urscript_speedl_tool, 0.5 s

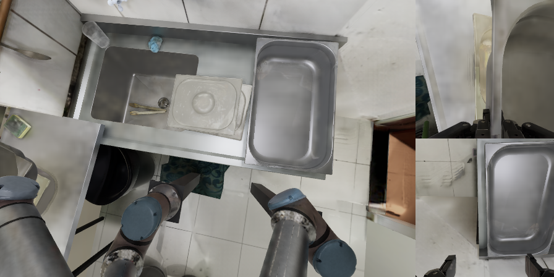R 430 334 76, 5 88 47, -99 -3 16, 88. L -703 515 -143, -42 90 11, -80 -43 42, 12. Camera 752, -9 99 12, 100 9 0

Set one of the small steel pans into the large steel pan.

speedl(in_tool([0.000, 0.000, 0.000, 0.00, 0.00, 0.00]), a=5) # right
rq_move(0) # right
speedl(in_tool([-0.249, -0.156, -0.060, -0.01, -0.11, 0.22]), a=5) # left
rq_move(255) # left
